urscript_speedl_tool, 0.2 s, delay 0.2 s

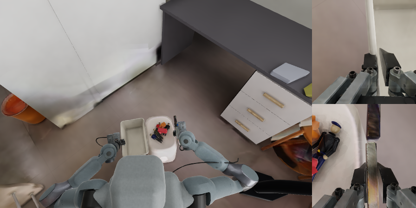R 164 1186 437, -6 87 50, 99 -1 14, 15. L -245 1246 383, 10 85 52, 98 -18 10, 7. Camera 1542, 1 87 49, 100 -1 0

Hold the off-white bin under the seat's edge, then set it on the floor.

speedl(in_tool([0.000, -0.125, 0.000, 0.01, 0.00, 0.00]), a=5) # right
rq_move(255) # right
speedl(in_tool([0.000, 0.000, 0.000, 0.00, 0.00, 0.00]), a=5) # left
rq_move(255) # left
